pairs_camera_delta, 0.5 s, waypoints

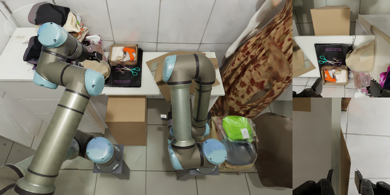R 186 -4 1202, 5 -91 41, -3 -41 -91, 43. L -268 -179 828, 5 2 100, -100 -2 5, 88. Camera 1045, -2 -51 -86

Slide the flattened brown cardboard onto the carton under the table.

R: position x=+0 y=-2 z=+1 rotation rx=+0.0 ry=-0.2 rz=-0.4 grip=-40
